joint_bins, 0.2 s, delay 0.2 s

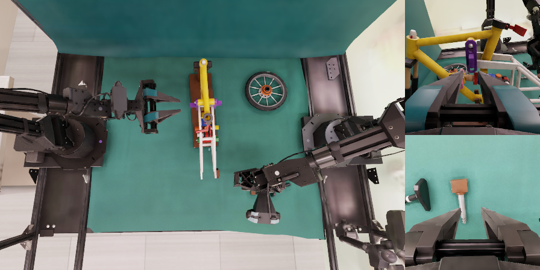R joints 22 7 30 8 51 -67, -154 -160 63, -10 -1 -99, 8 100 -2, 29. L joints 17 -12 64 18 -55 -3, 65 89 228, 5 -100 3, -99 -6 -14, 21. Camera -150 25 793, 22 -2 -97, 0 -100 2

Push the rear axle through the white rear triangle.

128 128 128 127 132 126 116 128 128 128 128 128 128 87
